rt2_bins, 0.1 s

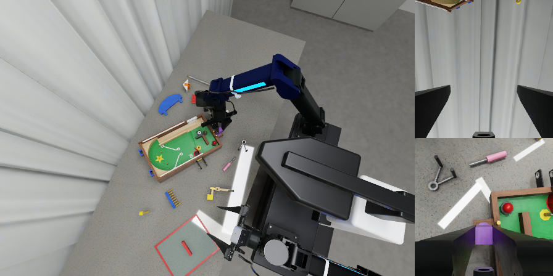R 359 -101 80, -24 35 -91, 67 74 11, 22. L 247 251 279, 100 0 -8, -1 100 -3, 84. Camera 303 190 962, 11 -26 -96, -92 -39 0

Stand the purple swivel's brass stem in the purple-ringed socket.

0 128 128 127 128 128 128 255 128 128 128 128 128 128 0
